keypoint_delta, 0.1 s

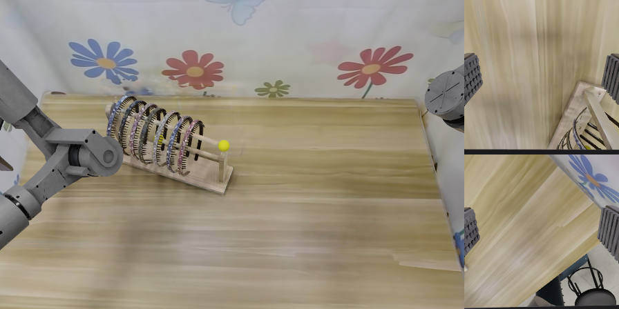R 425 490 377, 1 100 1, 67 0 -74, 81. L -414 653 377, 2 100 1, 5 -1 100, 81. Camera 878, 0 87 49, 100 0 0

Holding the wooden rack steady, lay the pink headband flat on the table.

R500500500 L506498508504500502500501503
